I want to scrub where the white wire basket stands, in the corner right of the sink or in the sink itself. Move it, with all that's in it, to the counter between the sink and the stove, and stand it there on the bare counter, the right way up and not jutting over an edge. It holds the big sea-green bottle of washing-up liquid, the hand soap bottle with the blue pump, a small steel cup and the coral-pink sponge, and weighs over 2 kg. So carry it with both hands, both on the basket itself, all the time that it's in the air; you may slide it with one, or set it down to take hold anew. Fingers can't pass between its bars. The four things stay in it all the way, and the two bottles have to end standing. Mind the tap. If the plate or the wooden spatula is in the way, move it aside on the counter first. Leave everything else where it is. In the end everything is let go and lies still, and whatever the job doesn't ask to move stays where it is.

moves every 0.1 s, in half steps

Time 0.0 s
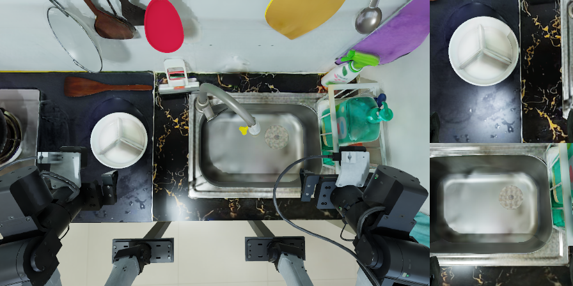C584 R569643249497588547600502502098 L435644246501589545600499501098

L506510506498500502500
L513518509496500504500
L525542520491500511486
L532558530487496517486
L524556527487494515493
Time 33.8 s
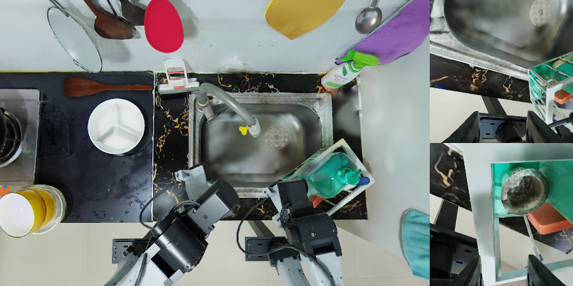C584 R565679218524597498578482560035 L509660231532593515584464541036

R552438495521484509500
R558440492523476509500
R559446490521470509500
R557450490521466509500
R556450496521462511500 L506502500
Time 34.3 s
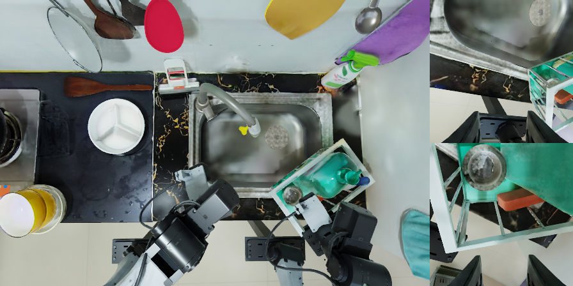C584 R580668214520597515577475558035 L509660231532593515584464541036

R556448504523458511500 L512502497498498500500
R553450511525456510500 L516504497
R552454525523460509500 L530506496496496500500
R555462539519466509500 L542504493494496500500
R557466542517476509500 L550500495494494498500
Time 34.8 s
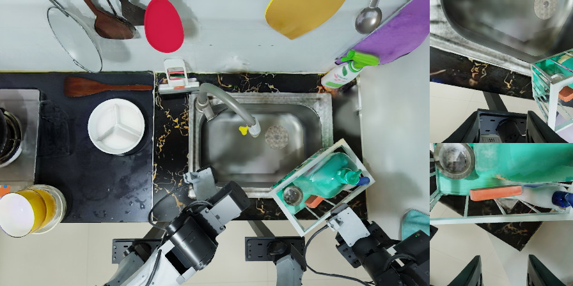C584 R594659216512595528571472565035 L514663228530595511585468542036

R559472548512488505500 L558494496494492498500
R560476556508500501500 L562492494494490498500
R560478558504508500500 L566496494494490498500
R564484558500516502500 L566498492494488498500
R566486558496520502500 L566498494494488498500
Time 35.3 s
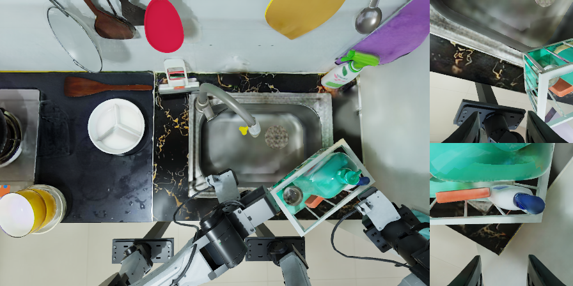C584 R607655226511595530572472563035 L527665225529595506584471545036

R566488556496522500500 L564496494492488499500
R558504560492522501500 L564498494492486499500
R550516563488520503500 L568500492492486499500
R544524563488518505500 L567498490492488499500
R530540560486514507500 L567500490492488497500
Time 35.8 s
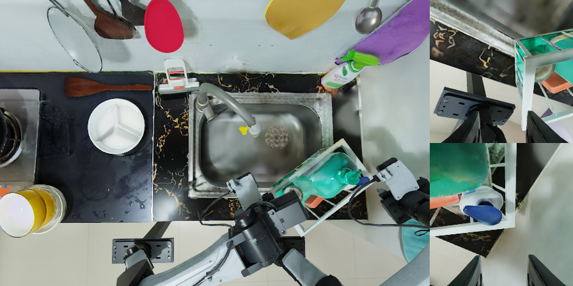C584 R617657240512597522578477558035 L539667223527596501582476551036

R514552557485510509500 L567502490490488497500
R504558556485506511500 L565502490490490497500
R502562556485504511500 L565512488490490497500
R502558554485502511500 L559518488492492497500
R501552550487502509500 L551518489492492497500
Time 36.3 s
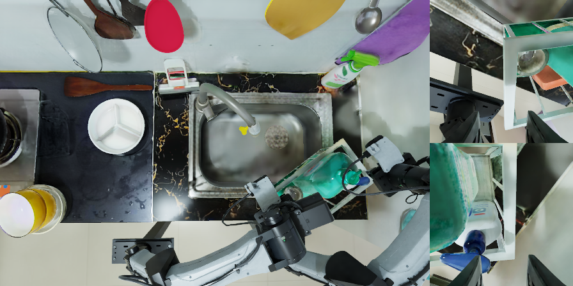C584 R617669251504599511580490560035 L551671220526597498580480556036

R501542540490502507500 L542514491492494497500
R500534530492502505500 L532510494494494494500
R502528526492502505500 L522510497496496496500
R502526524492500505500 L518510497
R501526520492500505500 L518512499
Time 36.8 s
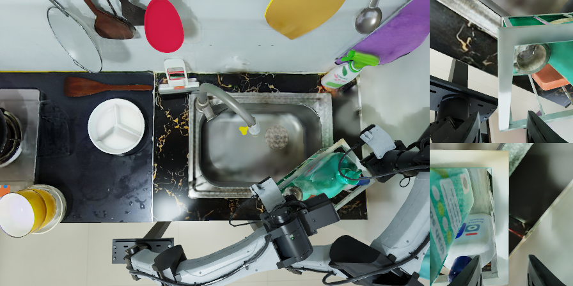C584 R617675257501600507579495560035 L555674219526597496579481558036

R499524514494500504500 L518516499
R499520512494500504500 L516516497
R499518512494500504500 L514520497
R499520514494500504500 L514522497
R497520510494502504500 L512520497
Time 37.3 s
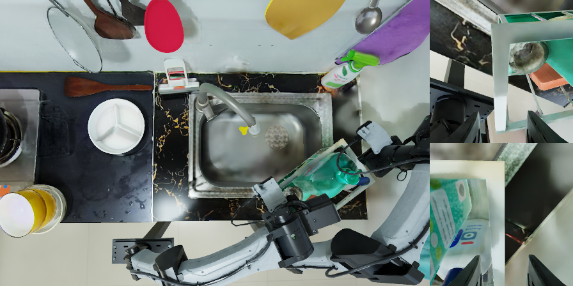C584 R617678260500600505579497561035 L556675219527596496579481559036

R496516506494502504500 L510516497
R498510504 L508512497
R500508502 L508510499
R500510502 L508510499
R498510502 L506508498
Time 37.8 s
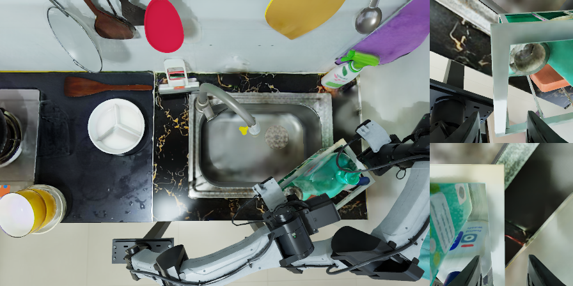C584 R617679260499600504579498561035 L557677219527596496579481559036

R498508502 L504506498
R500504500 L502502498
hold
hold
hold
R500506500498500502500 L502508502
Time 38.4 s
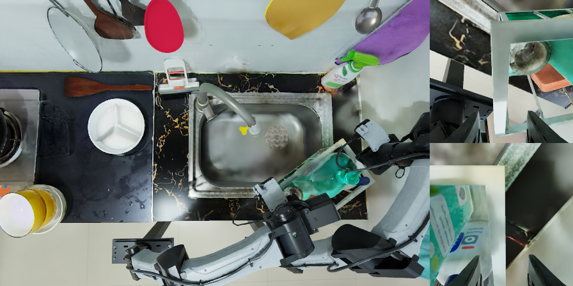C584 R617680260498600503580500561035 L557677219527596495578481559036

R502512498496500504500 L502516504500500498500
R504524496493500509500 L504536504
R504534494489498511500 L500546506500500498500
R504544494489498511500 L502542506
R502548494493498511500 L500534504
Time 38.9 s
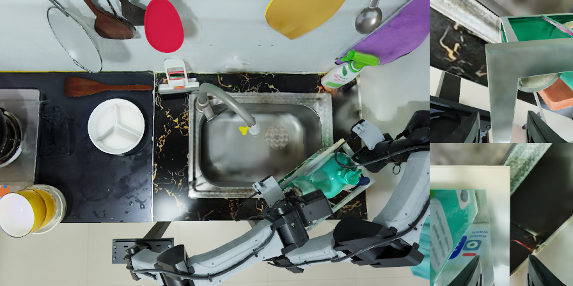C584 R617685260493600496579508560035 L559689219527596494579482559036

R500546494497498508500 L504522504
R497548490498498506500 L504522502
R497546490498498506500 L506516502
R495538490 L506516500
R497524492 L504510500
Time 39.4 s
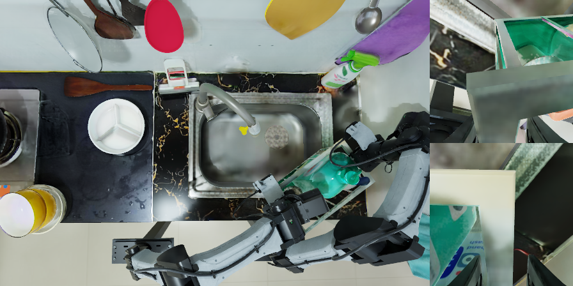C584 R616692259492599493579511560035 L561693220529596495578480559036

R497516492 L498508498
R498510494
R500508494
R500508494502500504464 L500498500502498498464
R500508494502498504464 L500498500502498498464
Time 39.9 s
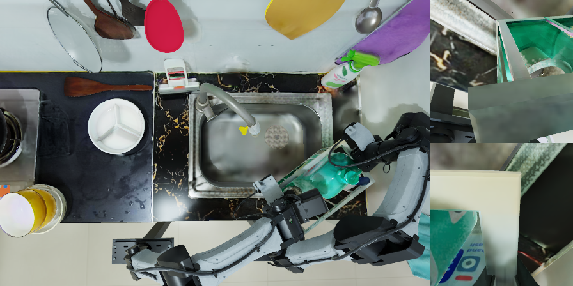C584 R615694259490599493578512561007 L561695220529596495578480559008

R500504496502500502488 L498494500500500500488
R506504500 L496494500
R508504497 L496494500
R506504498 L498494500
R506496498 L496486500
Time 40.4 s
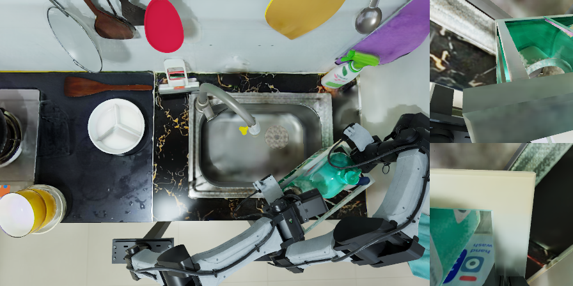C584 R615694259490599493578512561003 L561695220529596495578479559004

R506488498 L496478500
R506476500502506500497 L495466508500502498497
R508464499502508500497 L491452515500504498497
R510454503502514500497 L484444525502510496497
R512444503504520498497 L480434535504518494497
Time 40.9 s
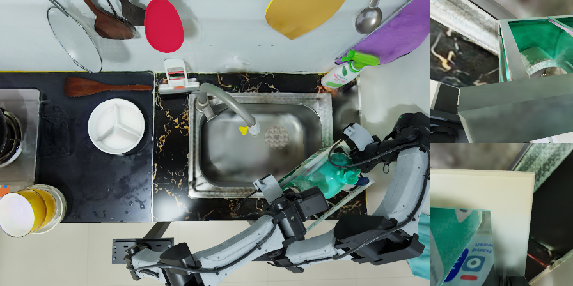C584 R614694258488599491579516560003 L560695220526596492580483558003

R514446505508518493497 L486436533505516492498
R518446507509514491497 L494440526507512489498
R520446505509510489497 L503444518507508488498
R520446505511508489497 L505444514507506488498
R520446505509508489497 L505444514507506488498
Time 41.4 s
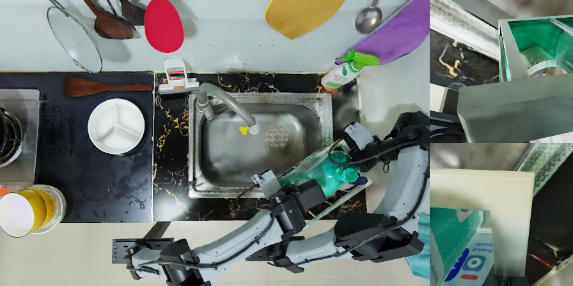C584 R614693258486598490581517557003 L558694222524597491582485555003

R520446505509508489497 L505444512507506488498
R520450505511508489497 L505448512507504489498
R518456505509506491497 L505452510505504490498
R516460503509506491497 L505452508505504490498
R514462505509506491497 L503454508505502490498
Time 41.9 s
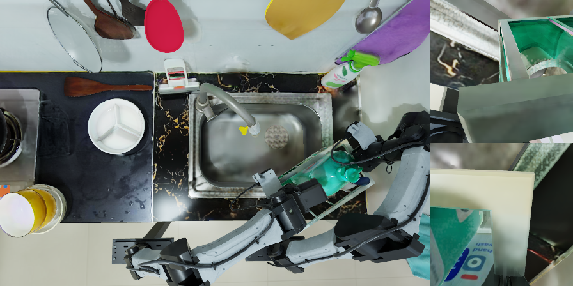C584 R614691258486599491581516556003 L558692223525596491583483554003

R514464505509506491497 L503456508505502490498
R514464505509506491497 L502456506505502492498
R514464505509506491497 L503456508505502492498
R514464505509506491497 L503456508505502490498
R512464505509506491497 L503456508505502490498
R512464505509506491497 L502456506505502492498
R512464505509506491497 L502456506505502492498
R512464505509506491497 L503456508505502490498
R512464505509506491497 L503456508505502490498
R512464505509506491497 L502456506505502492498
R500500500500500500497 L500500500500500500498
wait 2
R500494498 L496494500
R498490498 L496490500
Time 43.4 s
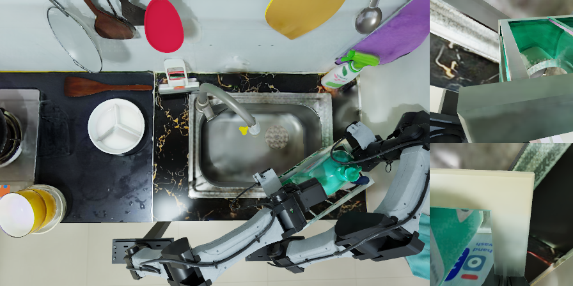C584 R615693259486599490581517556003 L559694223525596491583484554003

R498490498 L496490500
R498490498 L496490500
R500482498504502498496 L496482502
R500476498506504496496 L494472502502500496498
R500472498508504493496 L496466504504502494498
R500466498509504491496 L494460504504502494498
R500464500509504491496 L496458506505502492498
R502458502511504489496 L499456508505500492498
R502458502511504489496 L499456508505500492498
